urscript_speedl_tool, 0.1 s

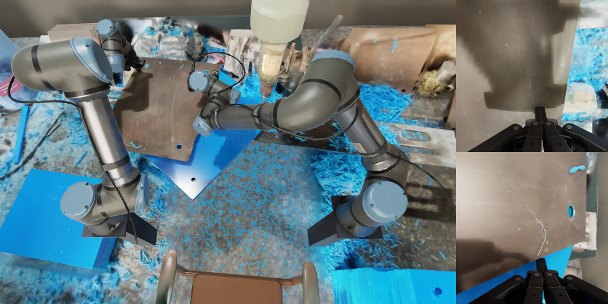R -75 966 842, 14 77 62, 17 -63 76, 1. L -476 979 968, 5 97 24, -98 0 21, 1. Camera 1005, -2 89 45, 100 2 0

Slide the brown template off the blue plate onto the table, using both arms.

speedl(in_tool([0.010, 0.006, 0.003, 0.00, 0.00, 0.00]), a=5) # right
rq_move(255) # right
speedl(in_tool([0.003, 0.010, 0.000, -0.01, 0.00, -0.03]), a=5) # left
rq_move(255) # left
